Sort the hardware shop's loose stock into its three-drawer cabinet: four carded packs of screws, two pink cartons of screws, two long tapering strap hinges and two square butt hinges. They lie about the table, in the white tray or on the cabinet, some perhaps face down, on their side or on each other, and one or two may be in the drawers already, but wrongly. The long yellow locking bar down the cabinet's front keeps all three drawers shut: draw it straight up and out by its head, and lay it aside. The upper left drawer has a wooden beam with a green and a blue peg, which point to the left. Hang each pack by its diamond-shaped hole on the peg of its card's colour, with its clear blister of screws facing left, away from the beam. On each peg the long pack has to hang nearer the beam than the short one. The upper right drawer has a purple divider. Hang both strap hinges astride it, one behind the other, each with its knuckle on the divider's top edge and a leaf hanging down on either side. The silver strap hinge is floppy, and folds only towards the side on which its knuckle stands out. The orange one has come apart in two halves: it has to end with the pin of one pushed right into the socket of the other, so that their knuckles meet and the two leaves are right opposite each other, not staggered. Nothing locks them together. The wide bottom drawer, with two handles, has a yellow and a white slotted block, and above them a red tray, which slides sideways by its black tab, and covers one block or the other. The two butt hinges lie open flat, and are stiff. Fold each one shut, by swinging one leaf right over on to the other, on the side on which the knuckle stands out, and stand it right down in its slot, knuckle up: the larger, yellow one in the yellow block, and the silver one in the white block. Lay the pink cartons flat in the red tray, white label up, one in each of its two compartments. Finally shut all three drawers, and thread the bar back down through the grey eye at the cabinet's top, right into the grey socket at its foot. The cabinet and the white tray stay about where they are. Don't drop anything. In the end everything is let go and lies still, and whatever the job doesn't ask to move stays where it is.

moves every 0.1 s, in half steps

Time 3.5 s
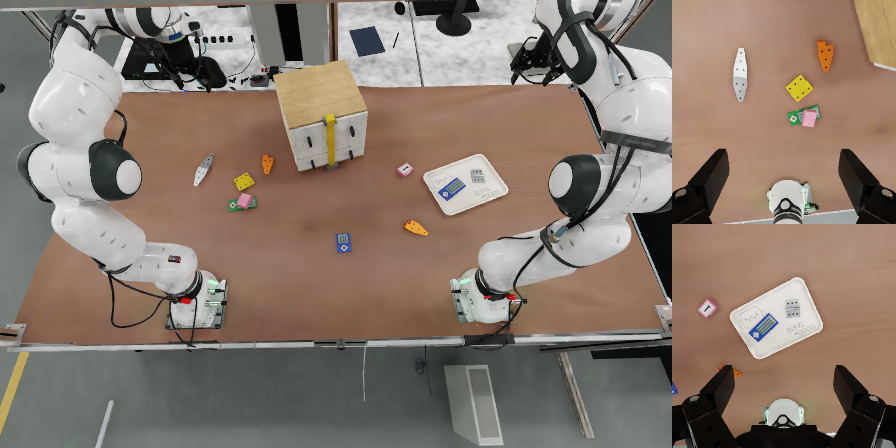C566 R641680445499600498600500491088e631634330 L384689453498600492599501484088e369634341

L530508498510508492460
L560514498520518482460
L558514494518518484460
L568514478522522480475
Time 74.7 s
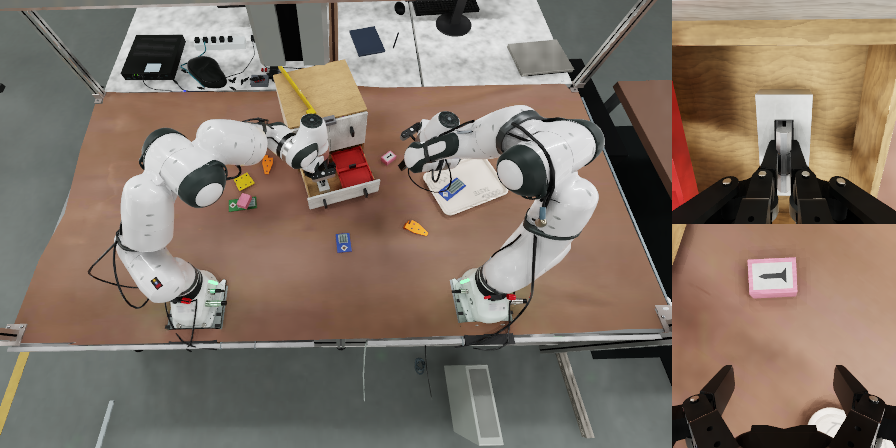C566 R571782446485597521579500561088e611642353 L480786430502600502404503472011e408655357

L504512486
L504512486
L504512486
R494500506490512502484 L502504492498500500490
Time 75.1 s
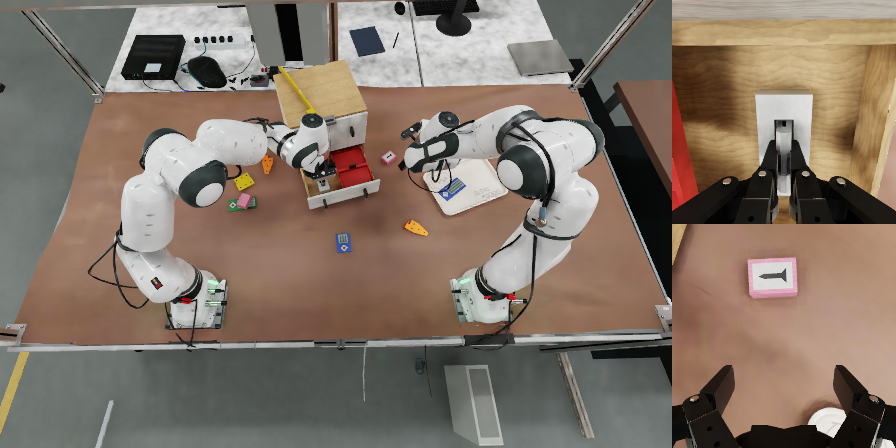C566 R571782446485597521579500561088e611643353 L480786430502600502404502472011e409655357

R490500512482526502484 L502498498
R484500518476540504484
R482500528472546504500
R480504532472548502500 L502498498500500500518
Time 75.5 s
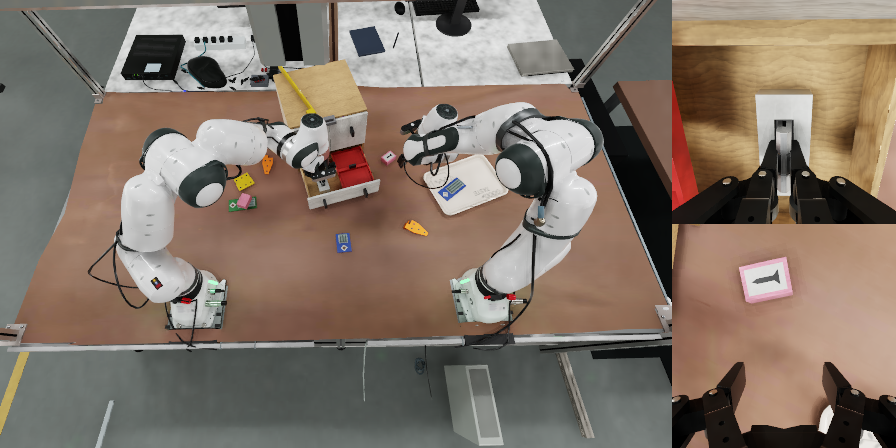C566 R570781447485598513588508546072e611643354 L480786430502600502404502472011e409655357

R478508532470550502500 L502498498500500500518
R476510532470550500500 L502498498500500500518
R474510532470550500500 L502498500500500500509
R474508530472546502500 L498466502
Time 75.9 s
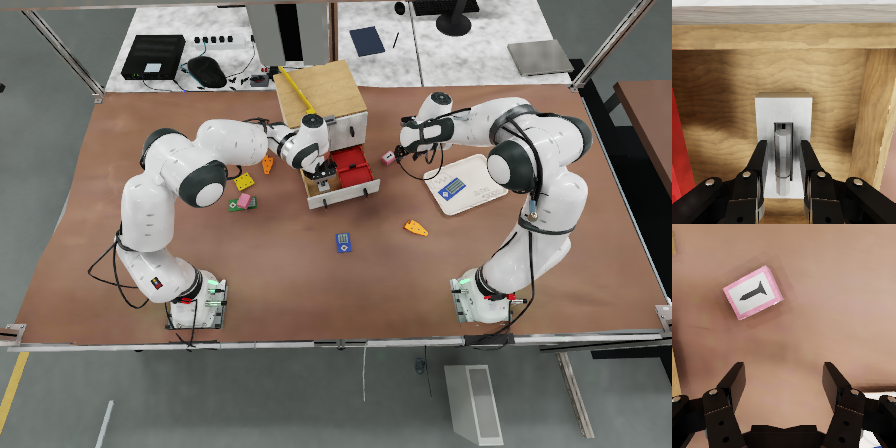C566 R568781451486599502596513524072e608646358 L480786430502600501404502472029e408655357

R474506528476540502500 L496436502
R474506524478538504500 L494408502
R476504518482530504500 L490412500
R476502516482530504500 L464412496502494498500
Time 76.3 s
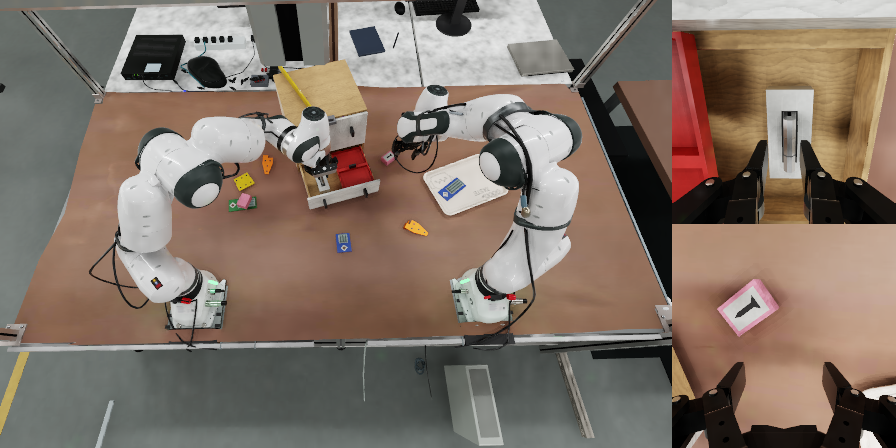C566 R566782453486599496599514507072e606649363 L481778430502600501404502472029e407652355

R474502518480532504500 L438418494502492500500
R474500518480534504500 L420424490502488500500
R474500520480534504500 L400432484502486500500
R474502522480534506500 L392436478502486500500
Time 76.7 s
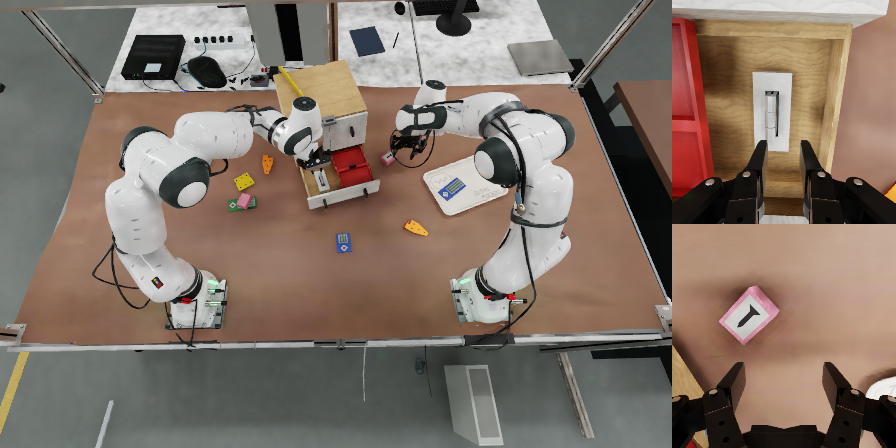C566 R565782455484598490599515493072e605652365 L474769431502600501405502468029e401647352

R474502520478536506500 L384442473502484500500
R478502518482530504500 L402452474502488500500
R478500518482530504500 L402454476502488500500
R474500518482530504500 L400456476504486500500
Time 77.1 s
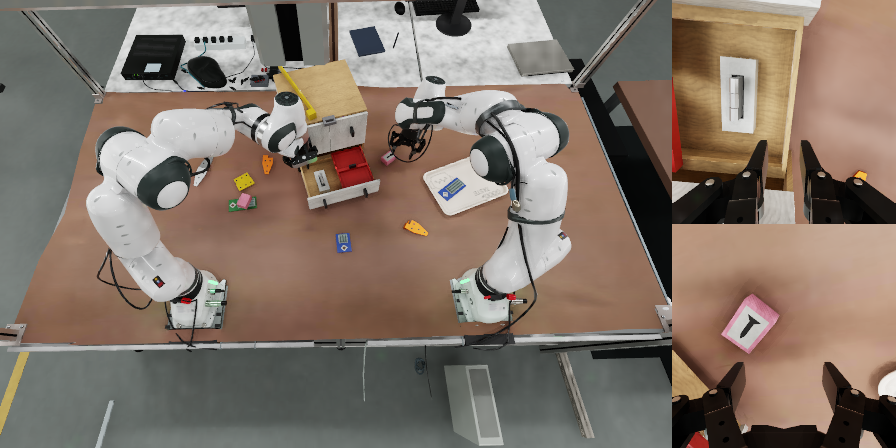C566 R564782457482597485597514478072e604654369 L462764430502600500408502462029e393641347

R472498518480532506500 L392454478504484500500
R474498518484526506500 L406460480504488500500
R474498518482528506500 L402460482504488500500
R474500518482530504500 L398462482504488500500
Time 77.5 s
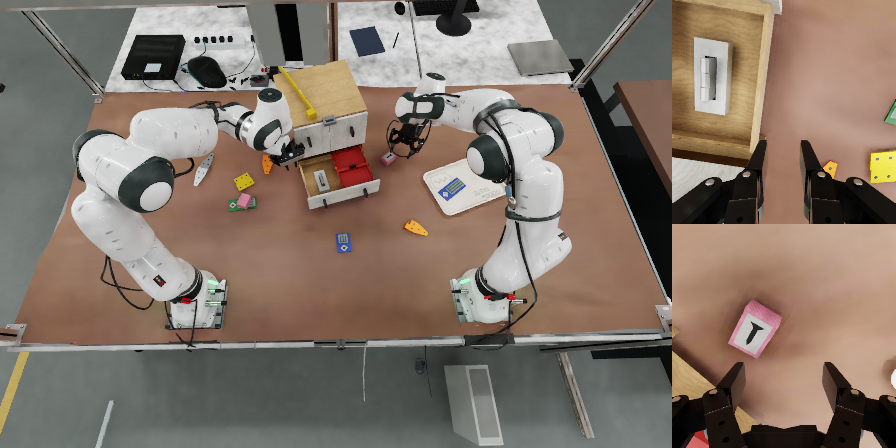C566 R562782458479596480593514466072e604657371 L450760430502600501410502456029e387638343

R472498518480534504500 L390462483504486500500
R474498518482528504500 L406468484502488500500
R474498518482528506500 L404468486502488500500
R474498520482528506500 L400470488504488500500
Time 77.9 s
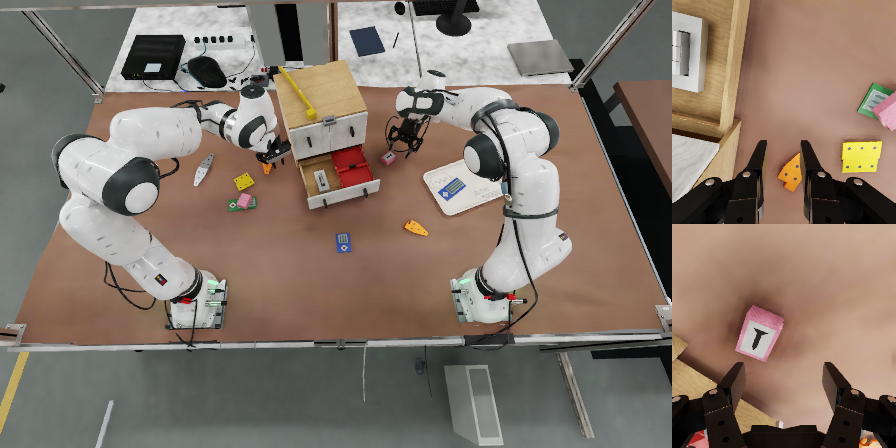C566 R561782460475594476588511454072e604660374 L438757430502600501413502450029e381635339

R472498520480532506500 L392472492504488500500
R474498518484526504500 L408476490504490500500
R472496518482528504500 L406474492504488500500
R470496518482530504500 L410472494504490500500
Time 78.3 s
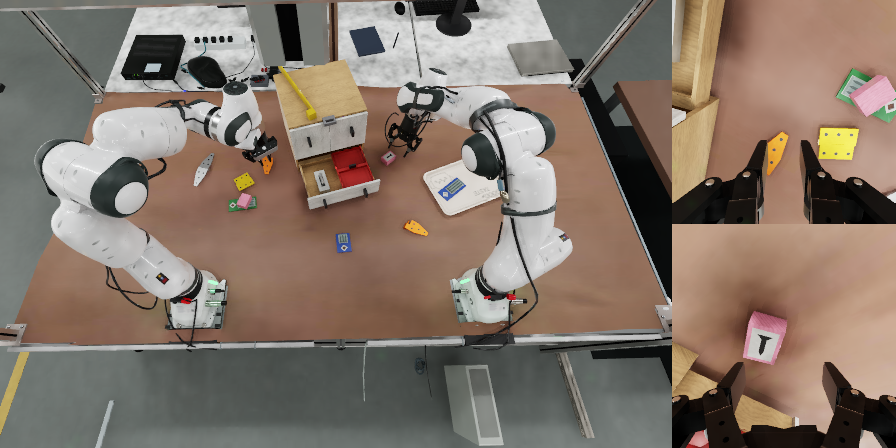C566 R560783462472592473582508443072e604663377 L426755432501600501417501444029e376634337

R470496518480530506500 L410472498502490500500
R472496518484526506500 L424474496502492498500
R474496516484524506500 L444470502502494498500
R474496514486522504500 L464468506504496498500
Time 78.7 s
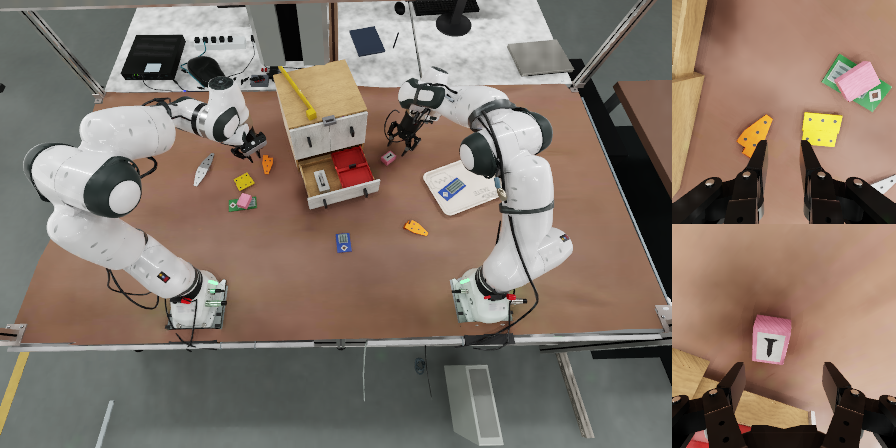C566 R559783464468590471574505433072e604665379 L417753435501600501421501439029e373633335

R474494512486520504500 L478468508504498500500
R474494512488518504500 L484466510502498500500
R474494510488516504500 L484468512502498500500
R476494510490514504500 L484470512502496500500
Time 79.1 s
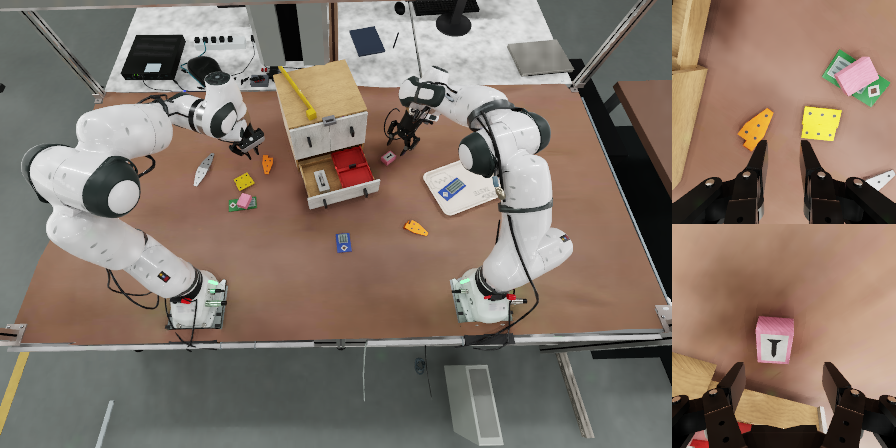C566 R558783464466589470570503429072e604667380 L416750437501600501422502438029e373633335

R476494510490512504500 L484474514
R476494508490512504500 L486476512502496500500
R476494508490512506500 L486478514
R478494508492512506500 L488482510
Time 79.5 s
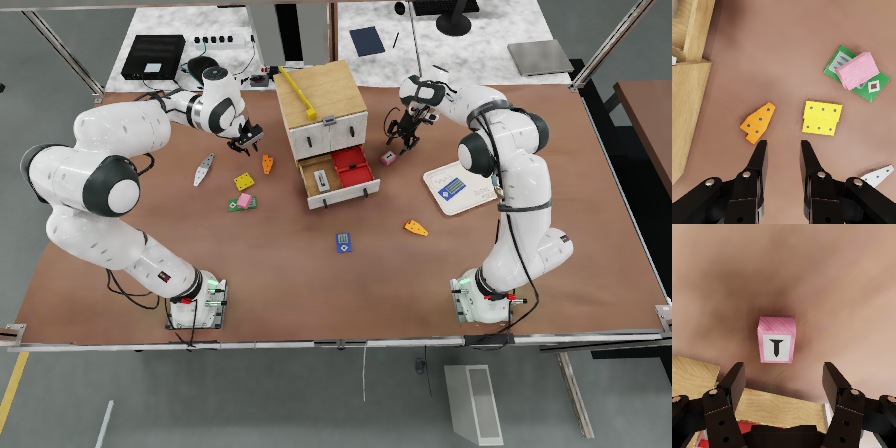C566 R558783465464588469567501426072e604668381 L415747439502600502422502437029e372633335

R478494506494508504500 L488486506
R478494506494506504500 L490492502
R478492504494506504500 L490494502
R478492504494506504500 L490494500
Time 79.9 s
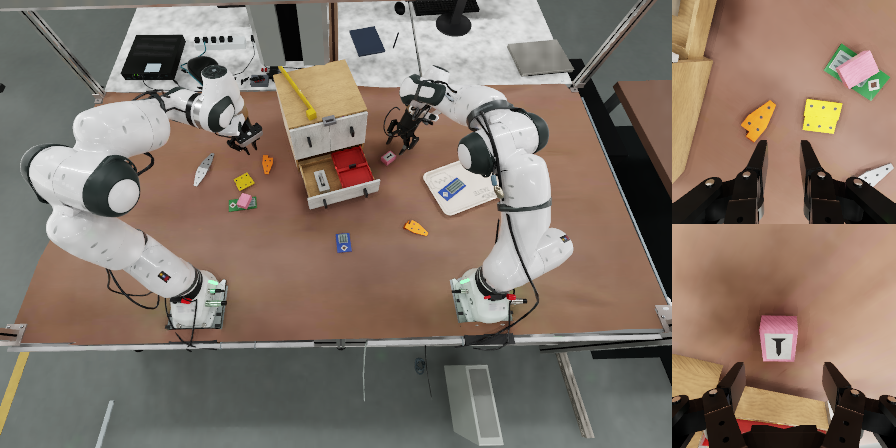C566 R557782465463587468566501425072e604668382 L415746439502600502423502437029e372633335

R482496504496504502500 L490494500
R490498504 L492494500
R496500502 L494494500
L496494498
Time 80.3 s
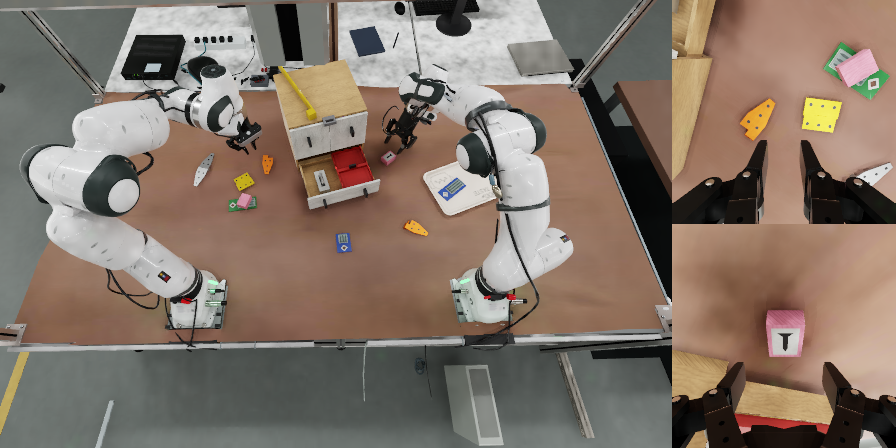C566 R555782466461586467565500424072e604670382 L414746439502600502423502436029e372633335

L498494498
L498496496
L498496496
L498496496
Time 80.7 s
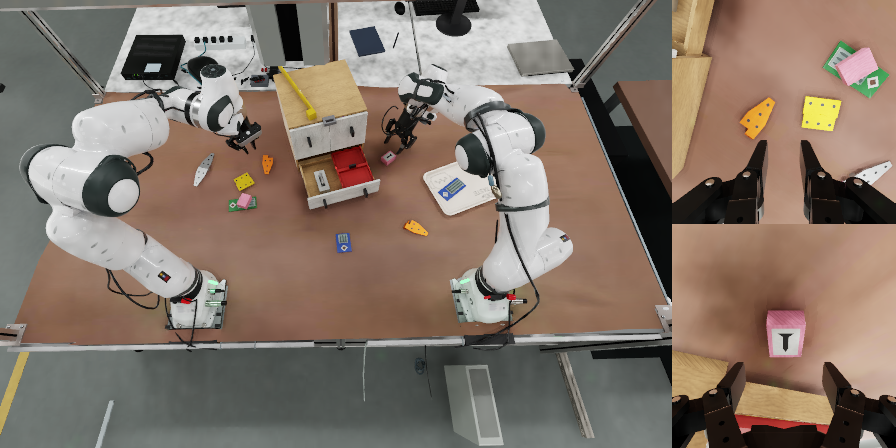C566 R555782466462586467565500424072e603670382 L414746440501600502423502436029e372633335

L500498496
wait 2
L500502496
L500502496
L500502496
L500502496
hold
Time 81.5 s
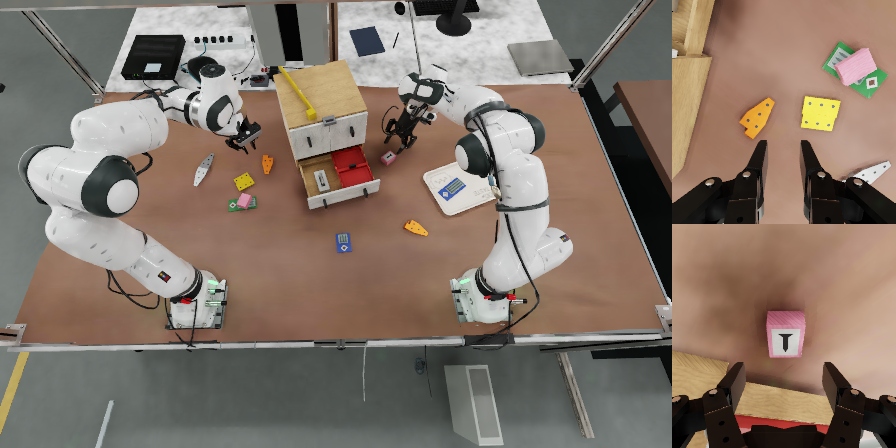C566 R555782466462587467565500424072e603670382 L414746439501600502423502436029e372633334

hold
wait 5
R498520496
R496540492
R494558490
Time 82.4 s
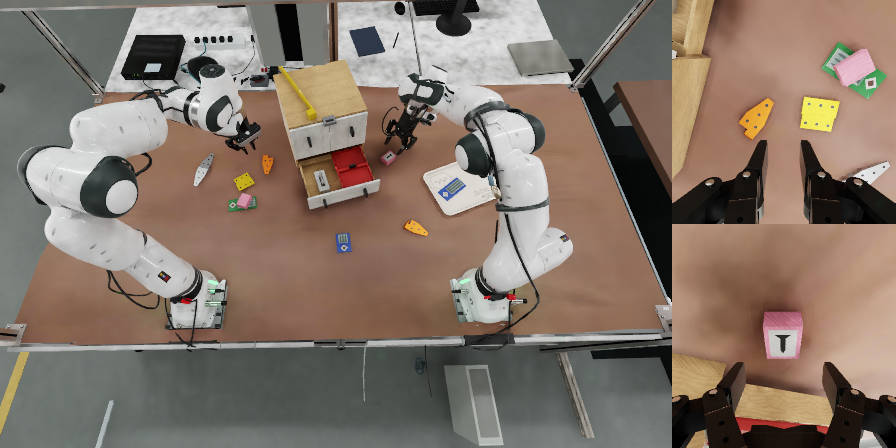C566 R555783465462586467565499424072e603670383 L414746439501600502423502436029e372633334

R490570494
R488566498
R488558502
R488546504504498504500
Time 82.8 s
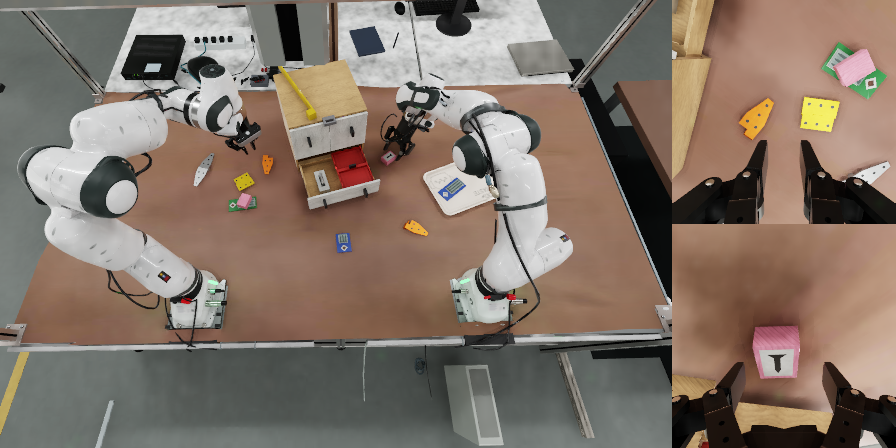C566 R555791463462586466564498423072e602672384 L414746439501600502423502436029e372633334

R490538506506498504500
R492528508506496504500
R492522506506496502500
R492516506504496502500
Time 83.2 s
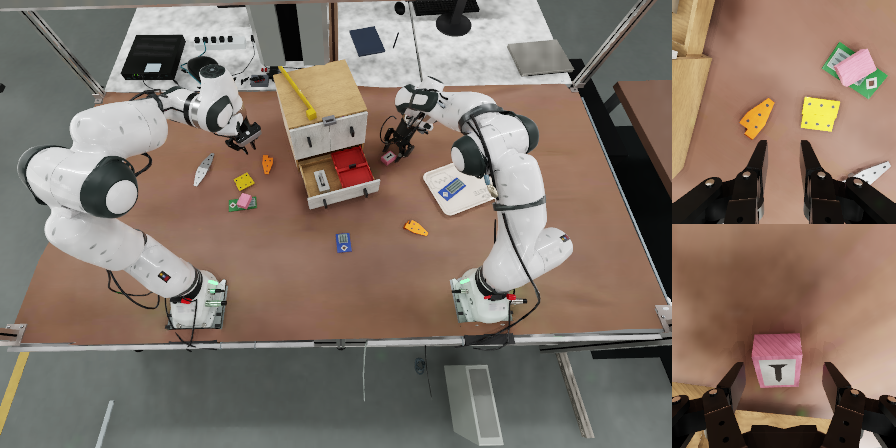C566 R554793463462586467563498423072e602673384 L414746439501600502423503436029e372633334

R492516506504496502500
R494516508504496502477
R494516508504496502477
R496514508504498502478
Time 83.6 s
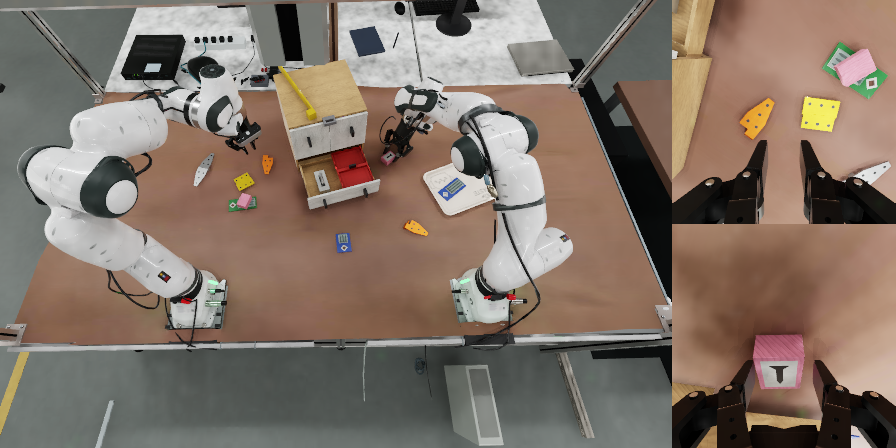C566 R554794463462587467564499423052e601674384 L414746439501600502423503436029e372633334

R496510506502498502494
R498506506
R498500504
R498498506
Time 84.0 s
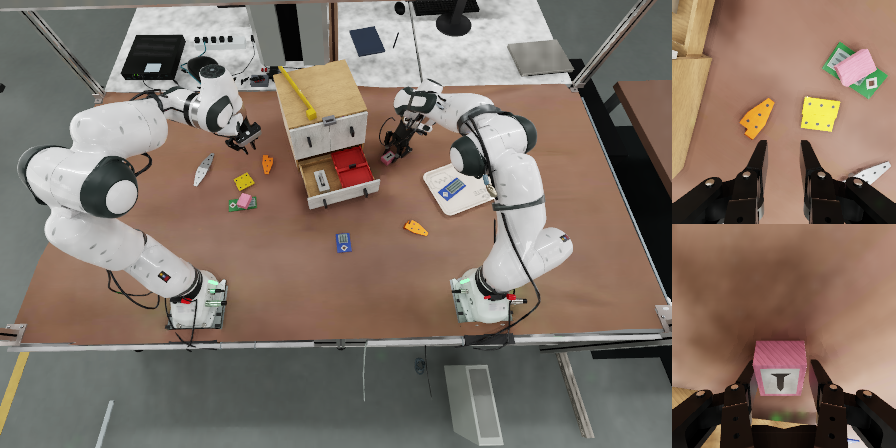C566 R554795463462587467565500424049e601674385 L414746439501600502423503436029e372633334

R498496506
R498496504
R500498502
hold
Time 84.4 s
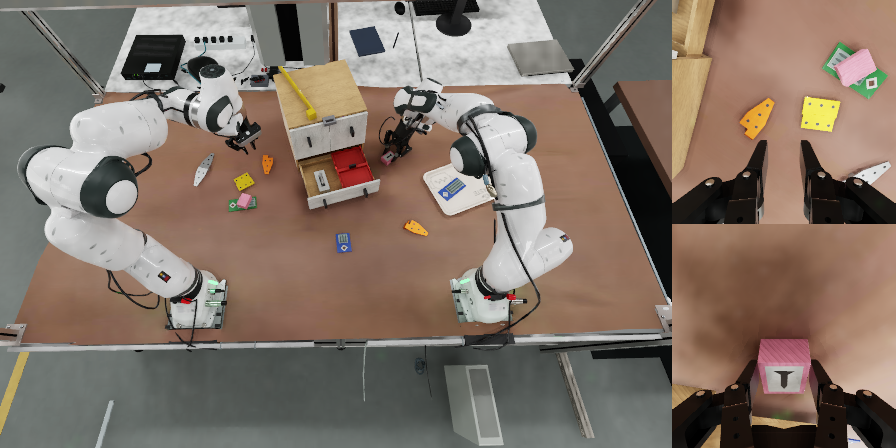C566 R553795464462587468565501424049e601674385 L414746439501600502423503436029e372633334

R500502500500500500460
R500500500500500500460
R500500498500500500460
R500500498500500500460
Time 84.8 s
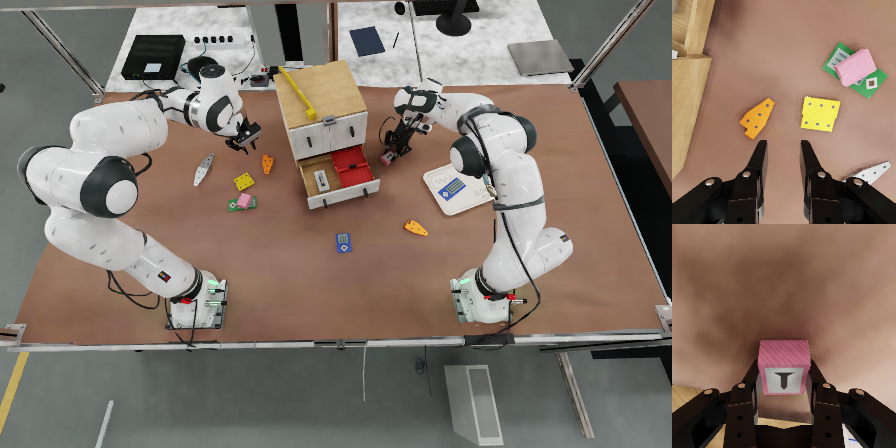C566 R553795464462587468565501424041e601674385 L414746439501600502423503436029e372633334

R500500498500500500460
R500500498500500500460
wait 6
R498454496
R496408494500502500490
R478372476500510500490
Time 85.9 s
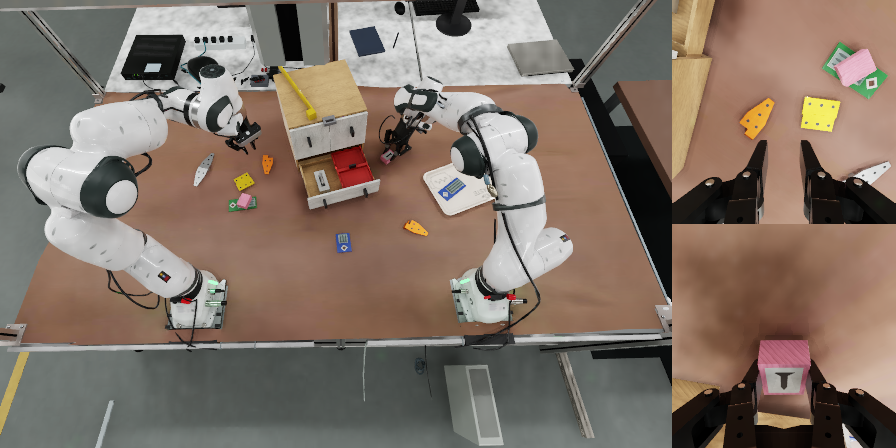C566 R552792465461586469565502424041e602672383 L414746439501600502423503436029e372633334

R464346456498518500490
R444356426496526498490
R432376400496530496490
R431416390496530496490
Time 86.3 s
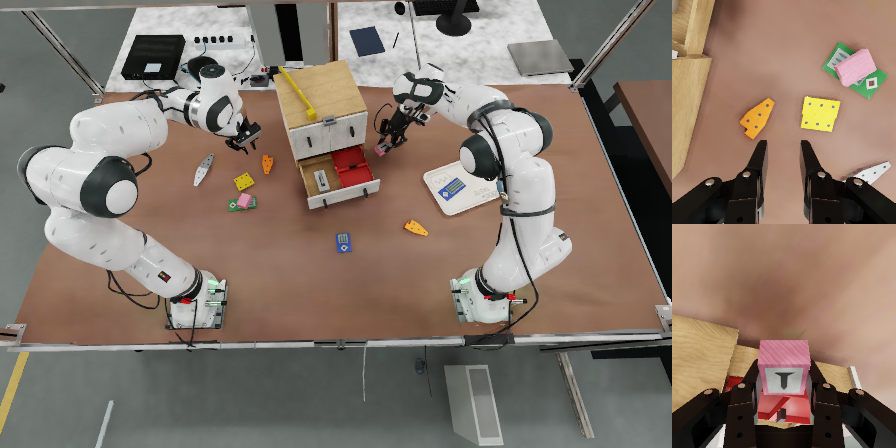C566 R543772460457586473557502418041e602661375 L414746439501600502423503436029e372633334

R434448392498530496490
R440470398498528498490
R446480406498526498490
R448480410498526498490
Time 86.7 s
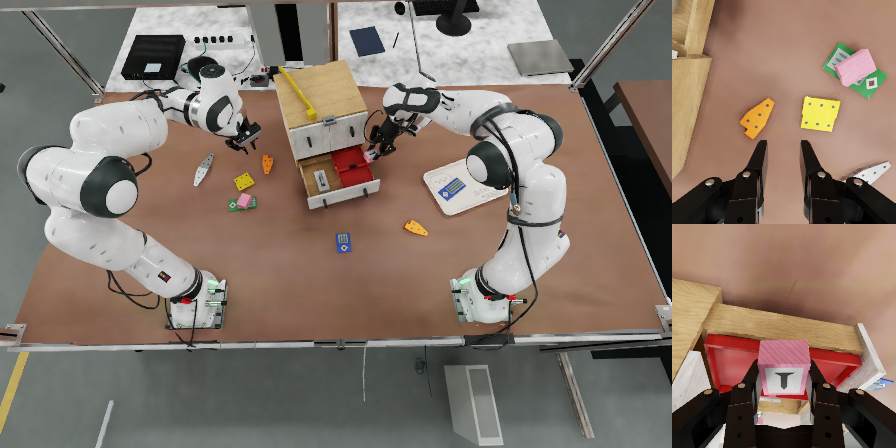C566 R531769447455586477547501412041e601653365 L414746439501600502423503436029e372633334

R446476414498526498490
R464476434498522498490
R464470434498522500490
R466466436498522500490
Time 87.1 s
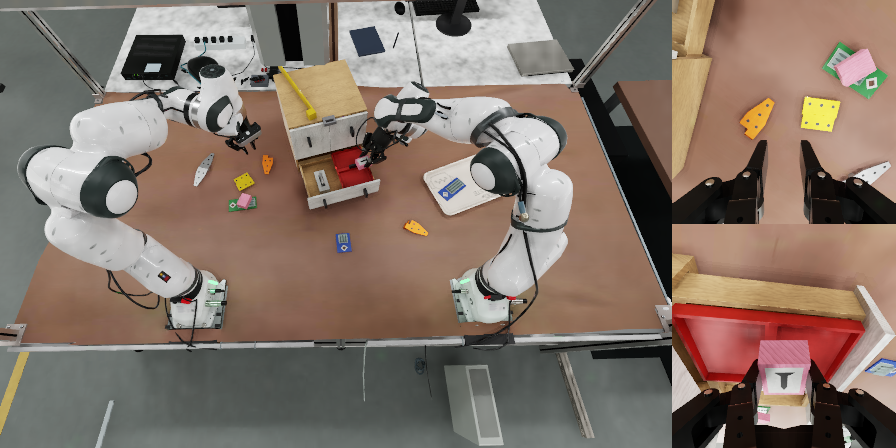C566 R522767438453586481539501408041e600650359 L414746439501600502423503436029e372633334

R466464436500522500490
R470466440500518500490
R480484452500514500490
R494500464498512500490
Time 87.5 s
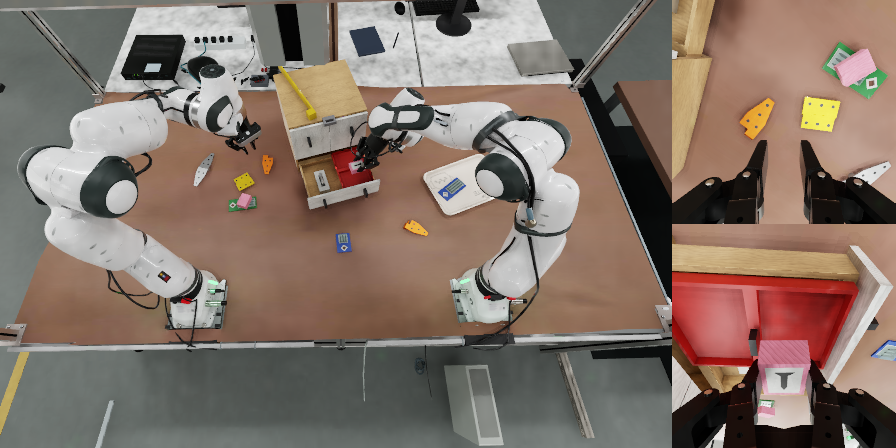C566 R516765432452586484533501406041e600647355 L414746439501600502423503436029e372633334

R502512476498510500490
R506514482498508498490
R504514486500508498490
R500514488500506500490
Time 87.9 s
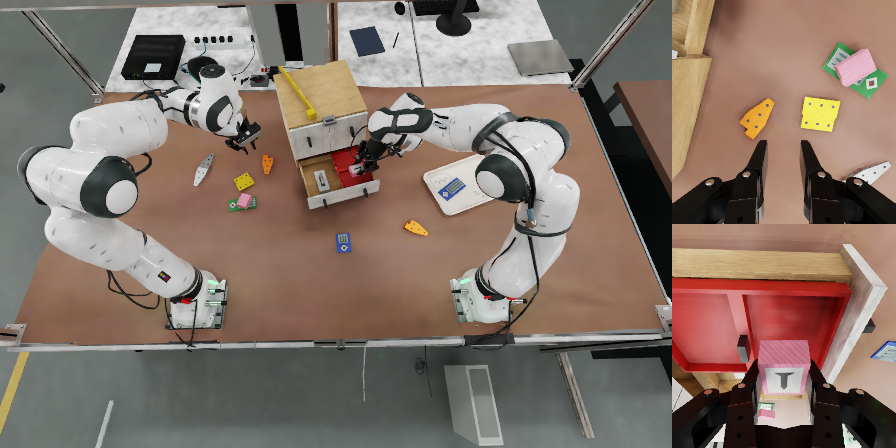C566 R516768430452586484531500405041e600647354 L414746439501600502423503436029e372633334

R496516488500506500490
R496518488
R498516492
R498510494
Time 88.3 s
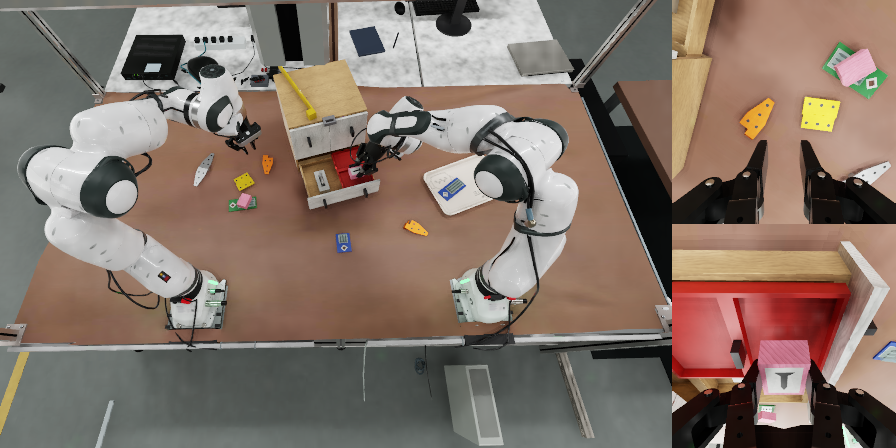C566 R516770429452586484530500405041e599648355 L414746439501600502423503436029e372633334

R500506496
R500502496
R500500496
R500498496
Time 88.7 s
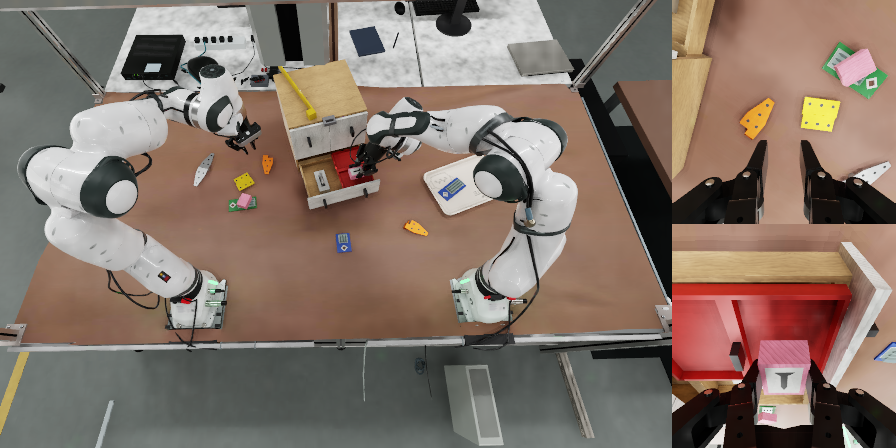C566 R516771429451586485529500404041e599648355 L414746439501600502423503436029e372633334

R500500496
R502498496
R504498496
R504496498
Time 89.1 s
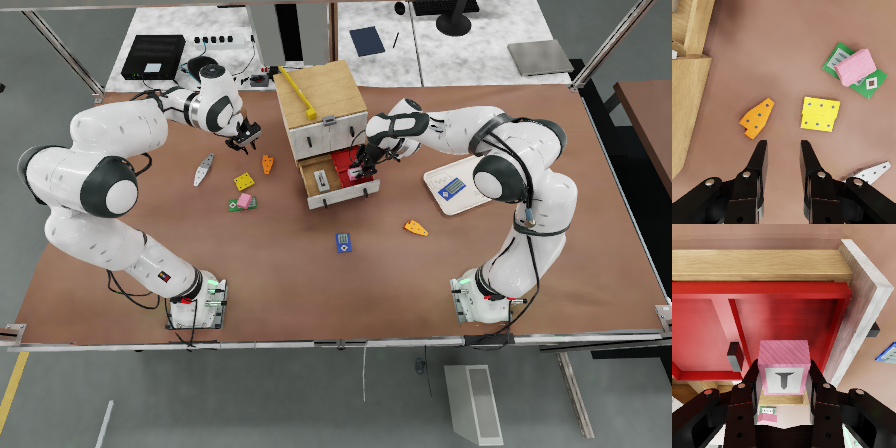C566 R515771429451586485529500404041e599648355 L414746439501600502423502436029e372633334

R504496498
R504494500
R504494498
R502494498
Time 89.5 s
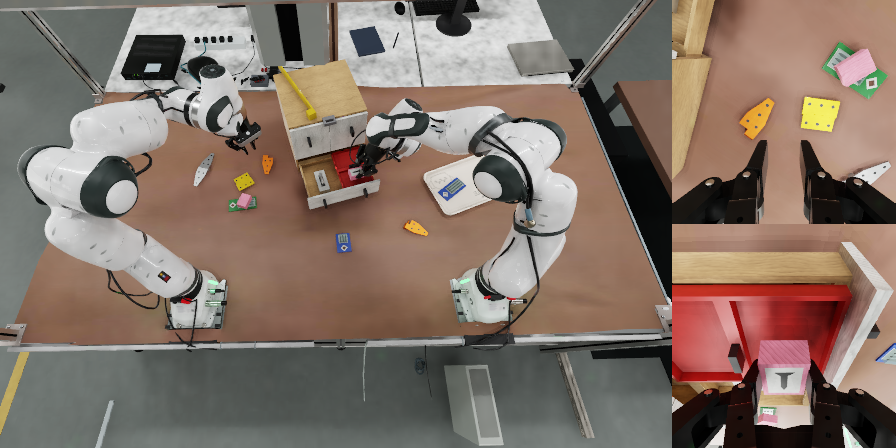C566 R516771429452586485529500404041e599648355 L414746439501600502423502436029e372633334

R502494496
R502494496
R502496496
hold
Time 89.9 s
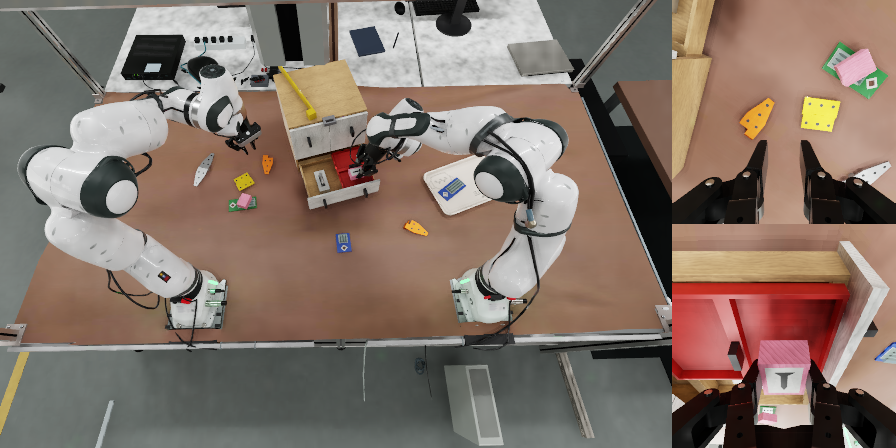C566 R516771429451586486529500404041e599647354 L414746439501600502423503436029e372633334

hold
hold
hold
hold
R498508502 L526502486500502500517
